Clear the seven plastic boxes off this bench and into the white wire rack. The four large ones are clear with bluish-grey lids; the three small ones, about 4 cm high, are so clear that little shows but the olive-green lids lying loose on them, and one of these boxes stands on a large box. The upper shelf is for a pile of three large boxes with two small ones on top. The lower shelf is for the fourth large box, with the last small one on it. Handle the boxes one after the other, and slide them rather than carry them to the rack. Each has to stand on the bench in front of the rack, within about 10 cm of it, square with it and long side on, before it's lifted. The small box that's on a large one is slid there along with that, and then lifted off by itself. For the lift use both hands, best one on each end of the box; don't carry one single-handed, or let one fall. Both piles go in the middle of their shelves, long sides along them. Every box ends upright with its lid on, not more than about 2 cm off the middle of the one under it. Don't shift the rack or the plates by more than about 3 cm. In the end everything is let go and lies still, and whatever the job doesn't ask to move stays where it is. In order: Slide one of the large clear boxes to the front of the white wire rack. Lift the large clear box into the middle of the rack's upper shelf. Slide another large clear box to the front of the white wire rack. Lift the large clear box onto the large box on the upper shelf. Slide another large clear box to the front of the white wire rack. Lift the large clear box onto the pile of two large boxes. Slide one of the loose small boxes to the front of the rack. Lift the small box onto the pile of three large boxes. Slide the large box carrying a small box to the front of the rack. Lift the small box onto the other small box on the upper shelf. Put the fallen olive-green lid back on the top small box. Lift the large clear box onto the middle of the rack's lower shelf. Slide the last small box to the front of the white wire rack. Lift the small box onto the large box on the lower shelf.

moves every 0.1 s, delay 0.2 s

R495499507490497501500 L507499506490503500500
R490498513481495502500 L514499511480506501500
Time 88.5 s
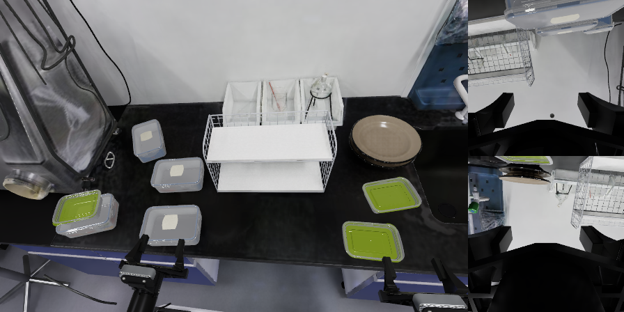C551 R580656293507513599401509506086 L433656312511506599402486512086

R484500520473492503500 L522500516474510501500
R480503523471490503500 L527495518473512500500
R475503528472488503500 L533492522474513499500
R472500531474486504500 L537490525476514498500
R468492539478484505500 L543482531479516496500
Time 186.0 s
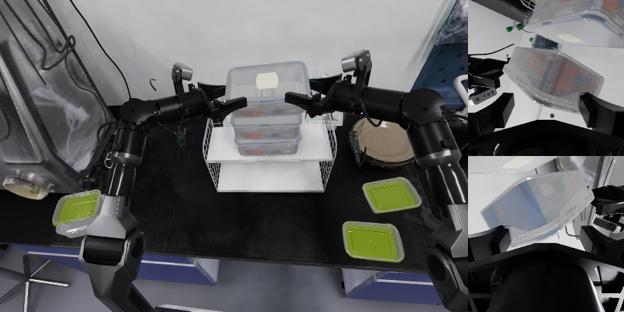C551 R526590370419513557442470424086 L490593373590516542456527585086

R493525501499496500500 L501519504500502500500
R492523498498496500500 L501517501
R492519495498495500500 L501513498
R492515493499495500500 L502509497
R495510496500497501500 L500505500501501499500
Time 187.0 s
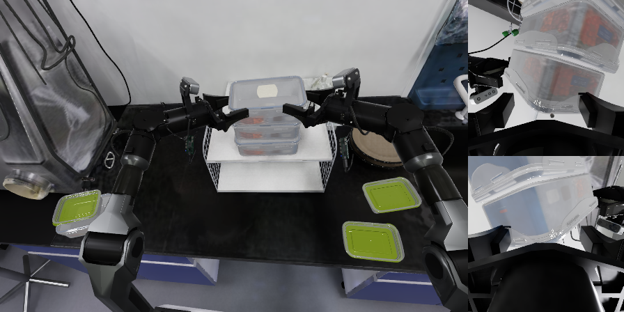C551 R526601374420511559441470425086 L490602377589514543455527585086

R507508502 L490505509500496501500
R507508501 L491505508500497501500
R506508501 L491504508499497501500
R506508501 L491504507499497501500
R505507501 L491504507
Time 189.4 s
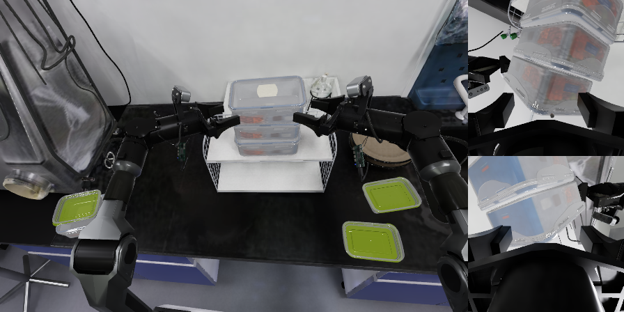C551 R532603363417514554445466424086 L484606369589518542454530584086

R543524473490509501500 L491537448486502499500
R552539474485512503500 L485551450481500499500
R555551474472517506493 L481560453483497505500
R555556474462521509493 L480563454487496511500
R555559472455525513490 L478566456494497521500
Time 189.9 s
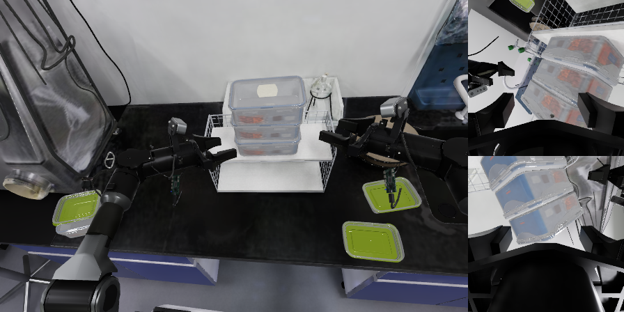C551 R549611352426521564435456438083 L479622352587527541451545575086

R556562472452528514492 L476570457499498529500
R557564471453531516490 L474572458502501533500
R557565469454534517493 L473573458504504535500
R558566467455536517490 L476563461505507531500
R558566466456538517493 L479553466506508528500
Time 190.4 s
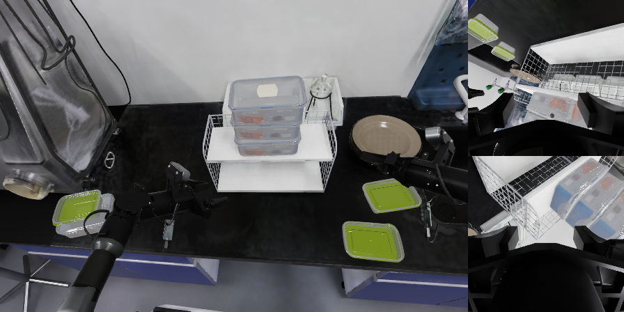C551 R577633340451551570438423513065 L468651331567560545434520572086

R558566464457540518490 L486538474505507521500
R559566463457542517492 L490528481504506515500
R557565461460540517492 L494518490502504509500
R556567459463538517495 L497513496500503506500
R543576459466529519500 L498511499498502504500
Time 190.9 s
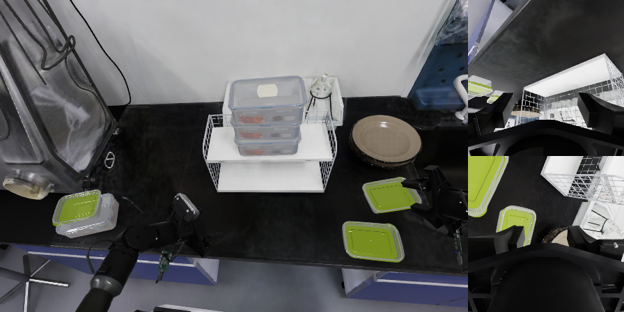C551 R602654325473576559484436575050 L464661322556569546437500577086

R531582459469520521500 L498510500498502504500
R507587462470508524500 L498510501498502504500
R488588464470501526500 L499510501498502503500
R478577472474497524500 L499509501498501503500
R476566478478496521500 L499508501
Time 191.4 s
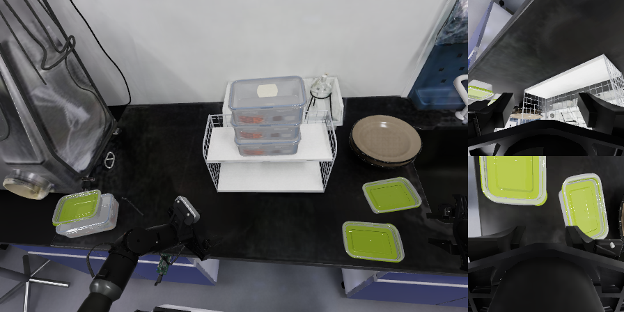C551 R612680314466585540518464592049 L463661321556569546438498578086

R482550486484496515500 L499505500
R486540492488497511500 L500503500
R488526493491497508500
R489516491493496506500
R488510489494496505500
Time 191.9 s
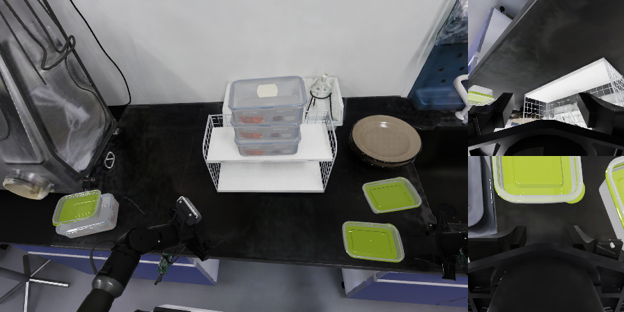C551 R609698313453583528524482595049 L463663322554571544438498579086

R488509488494495505500
R488509488494495505500
R488509487494495505500
R489508488495496505500
R491505490496496503500
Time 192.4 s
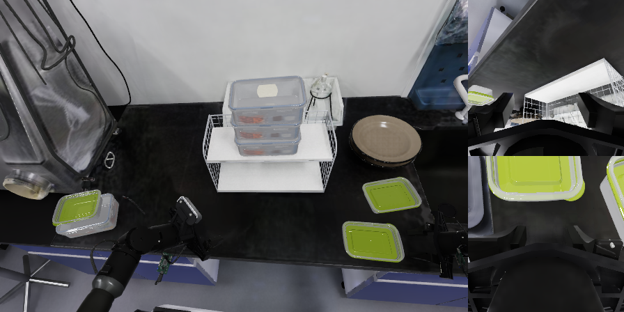C551 R609699313451583527524483596049 L463663322554571545438498579086

R493503492497497502500
R495502494498498502500
R497501496
R498501498
hold
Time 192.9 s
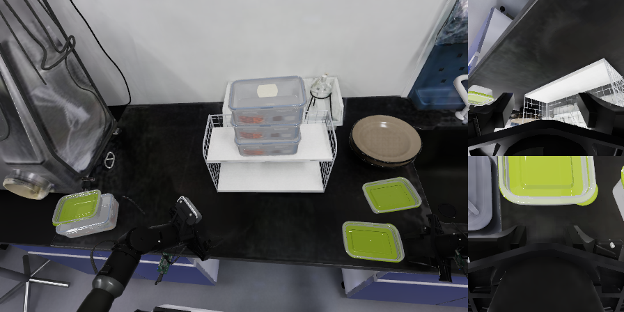C551 R607700310448583522521487597049 L463663322554571544438498579086

hold
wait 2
R491501502498500501500
R481502504495500502500
R476502505494500503500
R475502507493501503500
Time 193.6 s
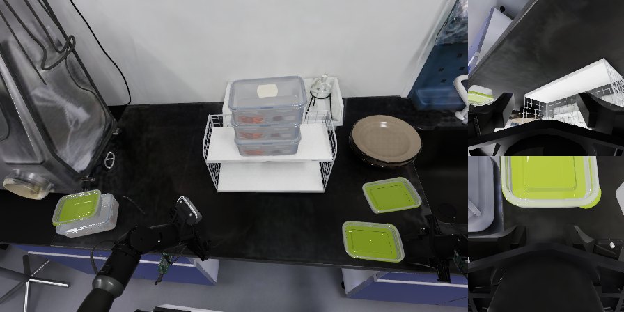C551 R604701310447582520520489597049 L463663322554571544438498579086

R474502509494502502500
R472502511495502501500
R469501515497503501500
R467500518499503500500
R464499521501503500500
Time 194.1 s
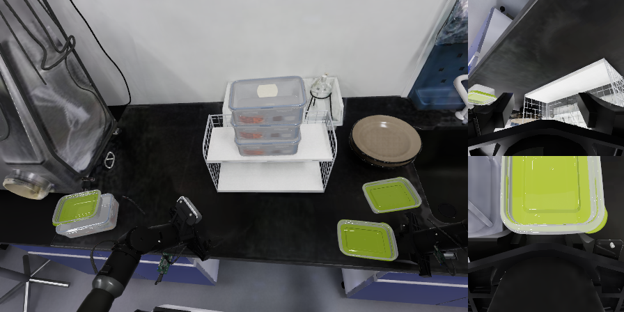C551 R591702313444582512519499598049 L463663322554571544438498579086

R463498522502503499500
R462497524502504499500
R462496525503504499500
R462496526503504499500
R463495526503504499500
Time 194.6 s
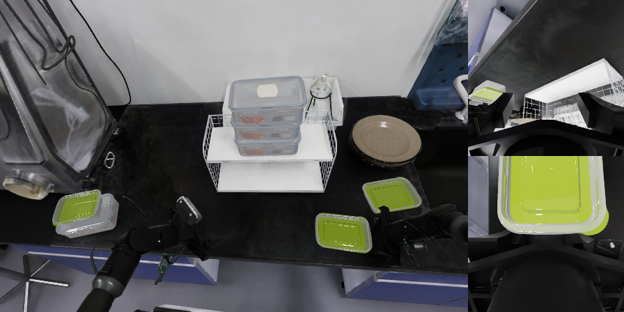C551 R576703320444582511519500598049 L463663322554571544438498579086

R463494528503505499500
R464494530503505499500
R465494532504505499500
R466494531504505499500
R471493529504505499500
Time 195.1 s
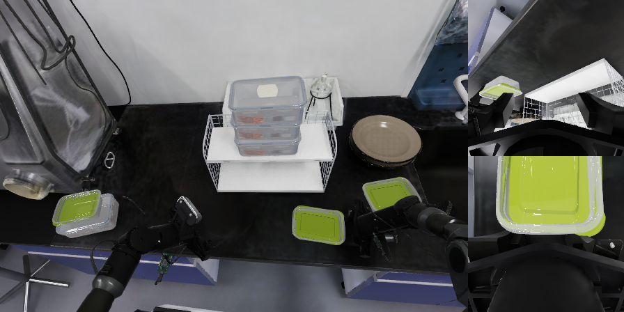C551 R558703328445582512520500598049 L463663322554571544438498579086

R475493527505505499500
R480493525505505500500
R483492524505505500500
R489492521505504500500 L511506501500505497500
R494492519505504499500 L522513502500509495500
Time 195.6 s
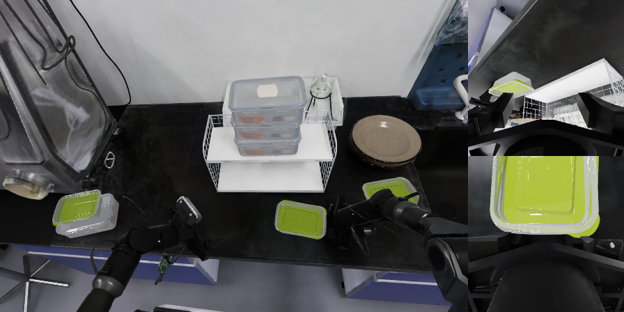C551 R549703332445582513522499598049 L463663322554571544438498579086

R503491515504504499500 L544523504502517492500
R510490513504504499500 L561530506504522490500
R512482513518492497500 L571531507508523493500
R512474512530480494500 L574528508512523496500
R510471507541467489508 L562523508508517499500
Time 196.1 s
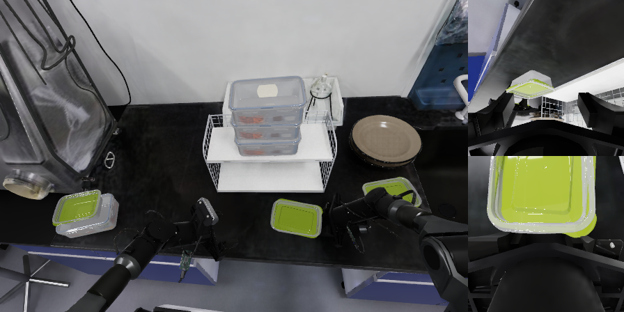C551 R548702333445582514521498598049 L481674324568566532457501590086

R509473504546462486508 L552517509504514500500
R508476502547460483509 L536509509500508500500
R508478502548460482506 L525504507500506499500
R509479502547460479508 L516496501500504497500
R509479501547460478505 L512489497501504496500
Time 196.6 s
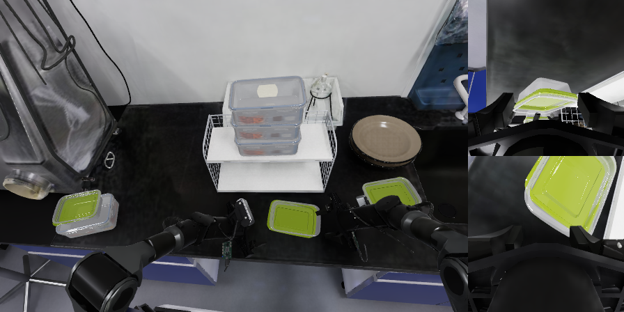C551 R549693331445579528458445573063 L498688329567570526469495595086

R509480500545461475507 L511485495501505495500
R508481499545461474505 L510484495501505495500
R508482498544461472508 L510484494501505494500
R507483496543461471506 L509484493501505495500
R505487493541460470507 L508485494501505495500
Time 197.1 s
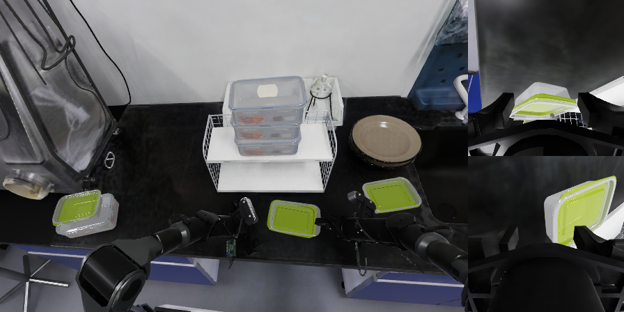C551 R549687326448576539419441506073 L498689330567570526468494595086

R503490491539460469505 L507487495501504496500
R502496491537458468508 L504492497501503497500
R501501492535458467506 L502496499
R503500498524472477500 L500499500
R503497504514487487500
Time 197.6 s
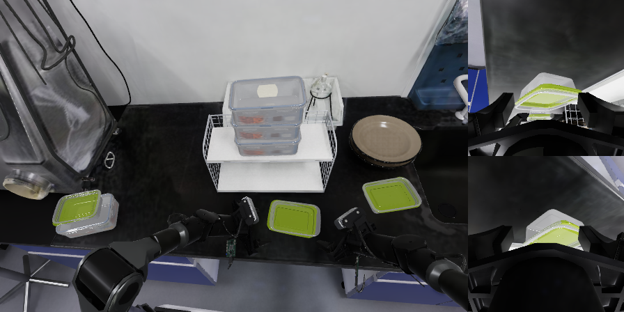C551 R546686316451575545429496430085 L501686328571567523473495596086

R504495508506499495500
R503495508503502498500
R504496508502503499500
R503496508502503499500
R503496507502502500500
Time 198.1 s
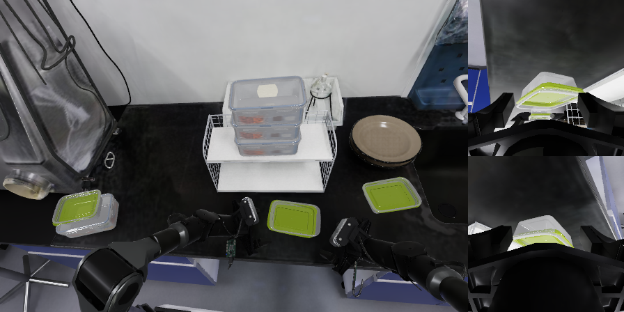C551 R546686315453575546435506424085 L501685328571567523473495596086

R502496506
R501496505
R500497503
R500498502
hold
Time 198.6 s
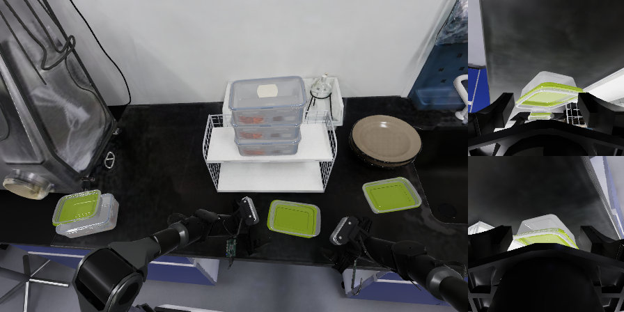C551 R546685317453575547434507425085 L501685328571566524473495596086

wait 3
R490512505494497498500 L505512503498504504500
R480524510489494496500 L509524507496508508500
R480527510488494495500 L510526508496508508500
R485524507491495495500 L507522506496505506500
R491515504495498497500 L507513502498503503500
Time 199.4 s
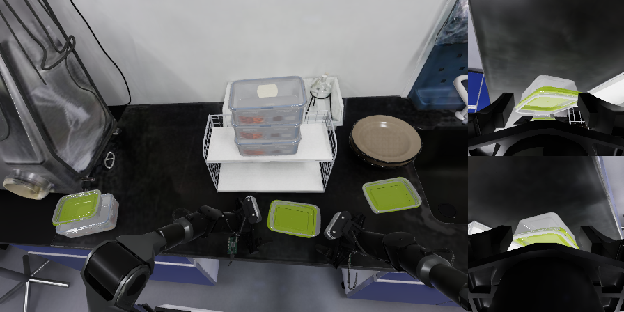C551 R542689320453579540438502422085 L503690330569570518479496598086

R494508502498499497500 L508506500
R496505501 L510503499
R496504501 L510501498
R497504501 L510501499
R497504501 L509502499
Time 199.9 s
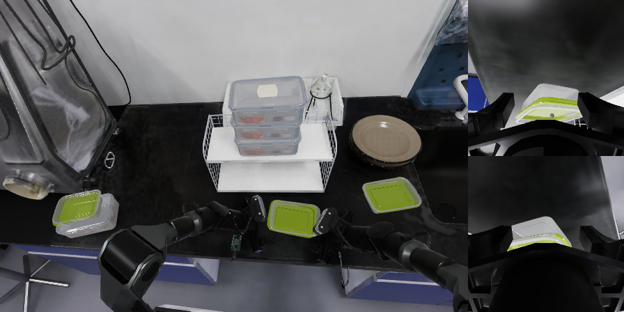C551 R538692322453581536439500420085 L506693330568572514482498598086

R498504500 L507502501
R498504500 L506503501
R500504500 L504502502
R501504500 L502502503
R502504500 L501502503
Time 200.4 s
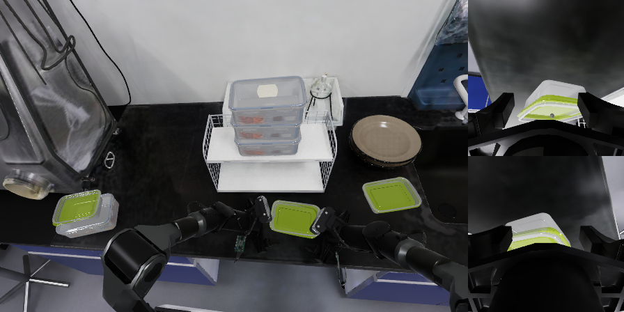C551 R537692322453581536439500420085 L509693329568572513482499598086

R502503500 L500502503
R503504499 L498503503
R505505498499500499500 L496504503
R508505496 L492505503500499502500
R511505494498499500500 L487506503
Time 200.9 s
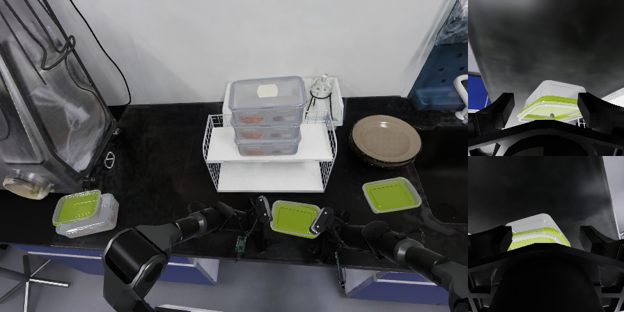C551 R537692322454581536439501420085 L509693329568572514482498598086

R509505494 L489505502
R505504493 L492505500
R502504493 L496502499
R501504493 L497502498
R501504493 L497502498
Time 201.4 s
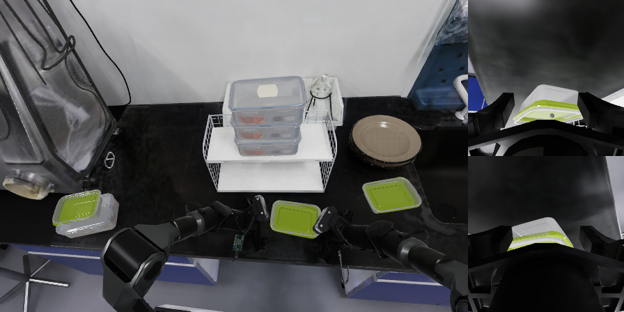C551 R539692323454581536439500421085 L506694331567572515480498598086

R501504493 L497502498
R501503494 L498502498
R501502496
hold
hold
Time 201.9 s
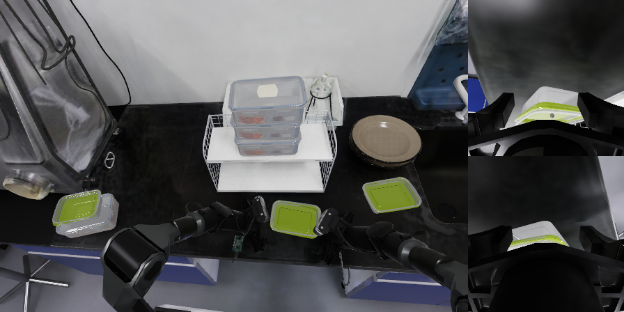C551 R540694321454582534440499420085 L506694330567573514481499598086

hold
hold
R496509499499500501500 L505509496498499499500
R492518498499500502500 L510518493496497499500
R487516501 L514516494498499499500
R485508505501500500500 L517510497501501500500
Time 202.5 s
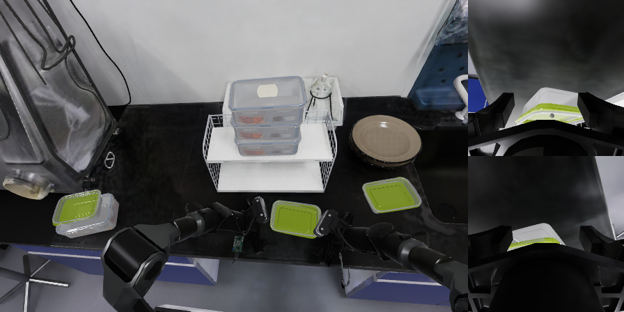C551 R539697320452582533441498419085 L507697329568573513480500598086

R486502506 L515504499
R487499507 L514500501
R488497506501500501500 L513498500501501499500
R488495505501499502500 L512497498
R488494503501499503500 L512497495499502498500
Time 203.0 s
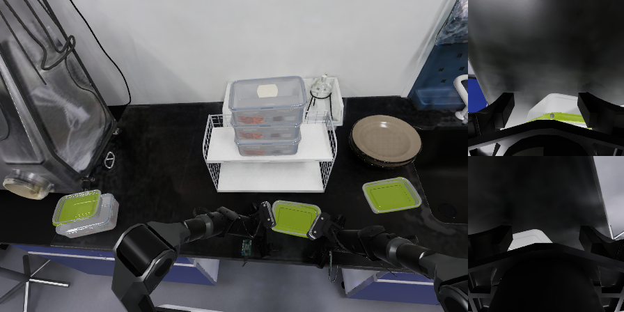C551 R535699321453582532442499418085 L511699327567573512483499599086

R486493501501498504500 L513495493499503497500
R481492505501497505500 L509495495498501498500
R477492507501496505500 L506495498498500499500
R468490515503496506500 L499495503499496499500
R461487520504496507500 L494494508500494498500
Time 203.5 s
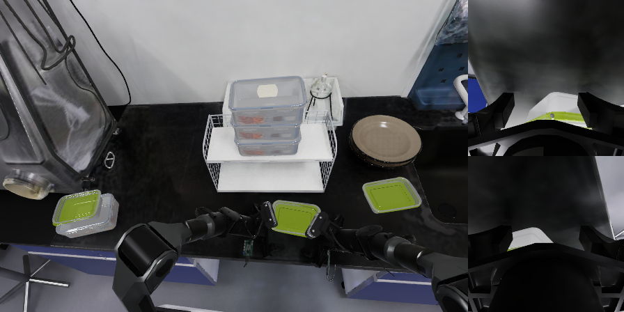C551 R534699322452582532441498419085 L511699328567573513481500598086

R456486524504496507500 L489494511500492498500
R454485526505495507500 L488493512500491498500
R458485522504496507500 L492492510500493499500
R462485517504496507500 L496492507500494499500
R474489511503498505500 L500493504500496499500
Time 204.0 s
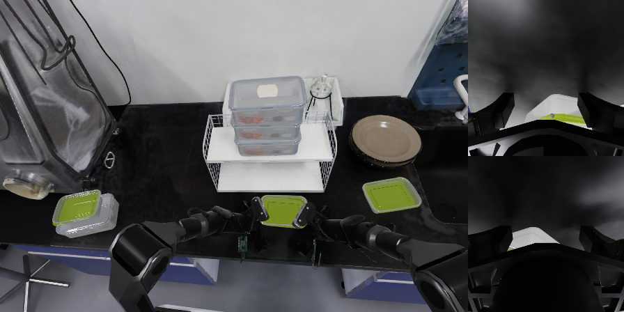C551 R524698331450579535441498419085 L503700335562575523465500594086

R484492507502499503500 L501494502501498499500
R491495506502500501500 L501496503502499499500
R496497507502501500500 L499497505502498500500
R496495506 L500497505
R496494505 L500497504
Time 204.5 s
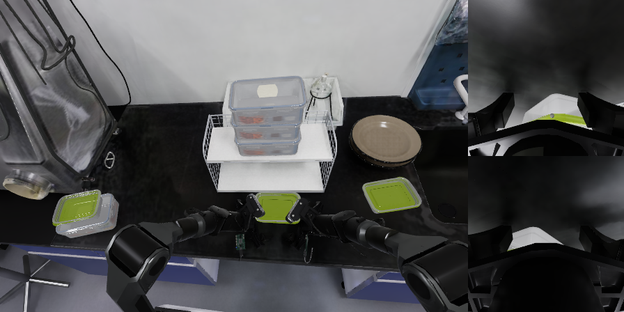C551 R521699334450579536440498420085 L501699337560575526460500592086

R496494505 L500497503
R496494505 L500497503
R496494505 L500497503
R496494505 L500497503
R496494504 L500497502
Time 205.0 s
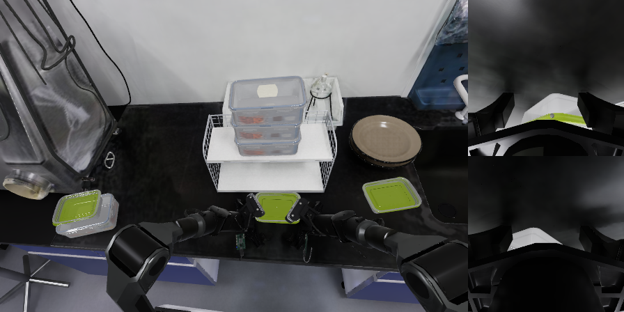C551 R521699334450579536440498420085 L501699337560575527460499591086

R497495503 L501498502
R498496502 L501498501
R498496501
R499497501
R499497500
